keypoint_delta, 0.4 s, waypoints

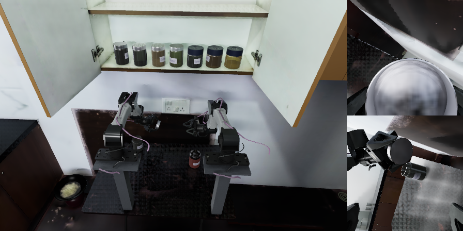R 93 923 1132, -94 20 29, 29 92 28, 89. L -127 953 1202, 74 58 33, 35 -76 55, 77. Camera 1141, 0 58 81, 100 0 0

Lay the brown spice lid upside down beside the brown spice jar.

R549494445517528577506536440 L442491484408593510396509568
